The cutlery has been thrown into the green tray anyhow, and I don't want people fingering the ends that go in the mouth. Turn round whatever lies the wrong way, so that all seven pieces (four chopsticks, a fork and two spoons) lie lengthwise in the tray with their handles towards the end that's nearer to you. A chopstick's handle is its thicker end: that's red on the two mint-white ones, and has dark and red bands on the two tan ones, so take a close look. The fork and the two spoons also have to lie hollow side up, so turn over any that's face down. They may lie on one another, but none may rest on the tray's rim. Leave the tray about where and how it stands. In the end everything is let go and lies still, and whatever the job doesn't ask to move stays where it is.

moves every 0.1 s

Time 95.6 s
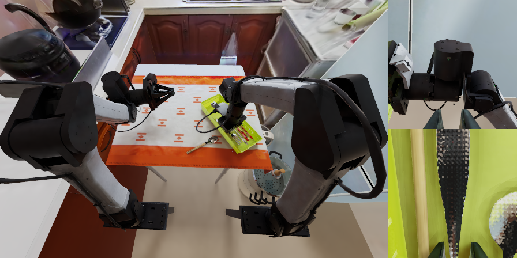C561 R537634323501600499583500556016 L481590343598500520498401510013

L503487490510504501500
L503486490510504502500
R500500500500500500485 L503485490510504502500
R500500500500500500485 L503485490510504501500
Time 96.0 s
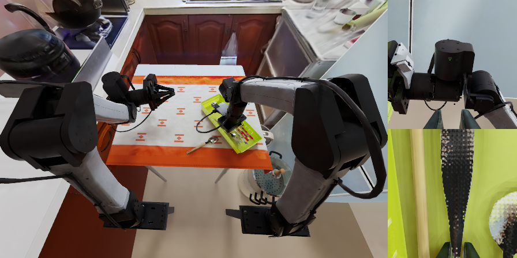C561 R537634323501600499583500556008 L481591343598500520498401510013

R500500500500500500493 L503485490510504501500
R500500500500500500493 L503485490510504502500
R500500500500500500493 L503485490510504502500
L503486490510504502500
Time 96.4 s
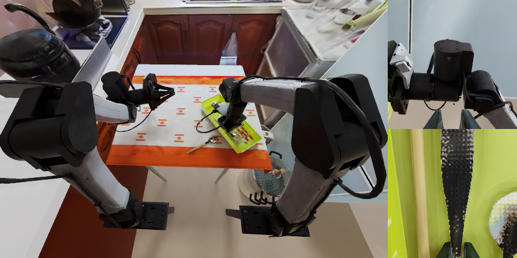C561 R537634323501600499583500556008 L481590343598500520498401510013

L503486490510504502500
L503486490510504502500
L503485490510504502500
L503484490510504501500
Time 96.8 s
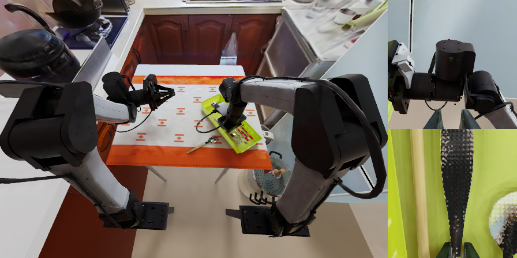C561 R537634323501600499583500556008 L481591343598500520498401511013

L503484490511504501500
L503483491511504502500
L503484491511504502500
L503485490510504501500
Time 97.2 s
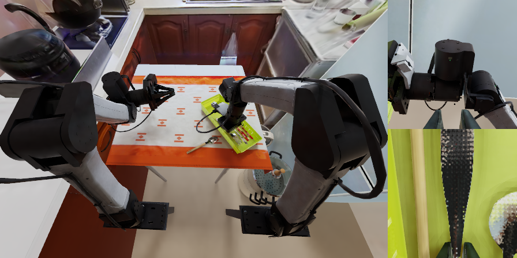C561 R537634323501600499583500556008 L481591343598500520498401510013

L503485490510504501500
L503485490510504501500
L503486490510504502500
L503488490509504502500
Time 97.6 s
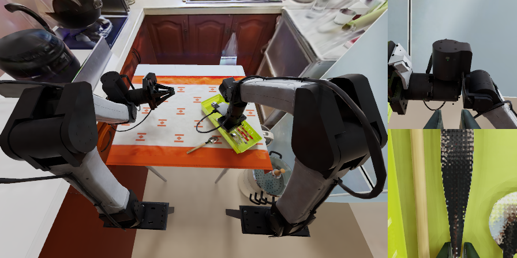C561 R537634323501600499583500556008 L481589343598500520498400509013

L503489490509504502500
L503489490509504502500
L503488490509504502500
L503488490509504501500
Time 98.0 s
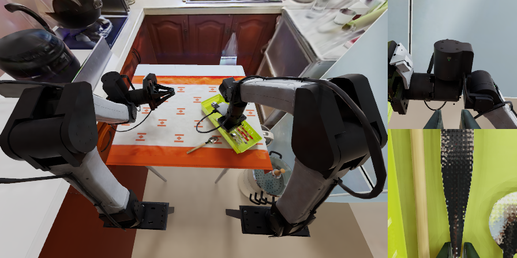C561 R537634323501600499583500556008 L481590343598500520498400510013

L503487490509504501500
L503486490510504502500
L503486490510504502500
L503487490509504502500
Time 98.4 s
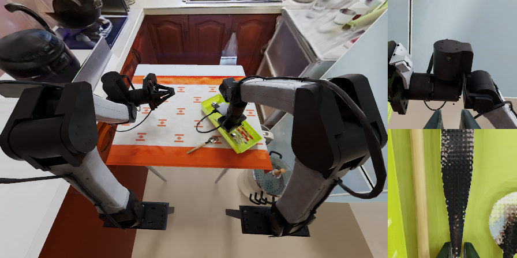C561 R537634323501600499583500556008 L481590343598500520498400510013

L503487490509504502500
L503487491510504502500
L503486490510504502500
L503485490511504502500
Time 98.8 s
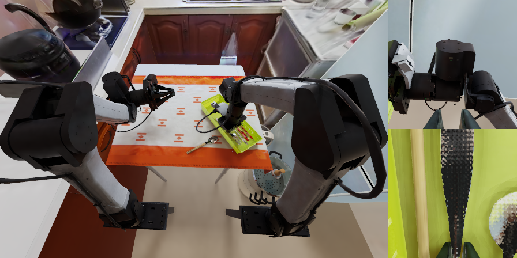C561 R537634323501600499583500556008 L481591343598500520498401511013

L503484490511504501500
L503483491511504501500
L503483491511504501500
L503484490511504501500
